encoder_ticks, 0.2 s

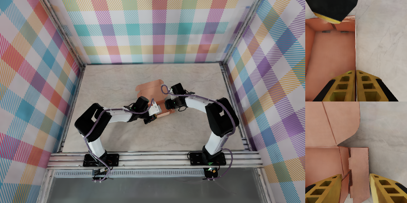R joints 26 101 57 -20 -7 11, 345 -116 41, 34 29 -89, 33 -93 -18, 42. L joints -42 101 47 3 20 23, 265 -10 36, 20 -64 -74, -95 -31 1, 1. Camera -162 0 963, 50 0 -86, -1 -100 -1
2347,3192,2695,1822,1974,2169,42,1571,3203,2582,2084,2276,2308,1

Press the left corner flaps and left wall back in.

2349,3188,2716,1786,2007,2183,42,1571,3203,2582,2084,2276,2308,0
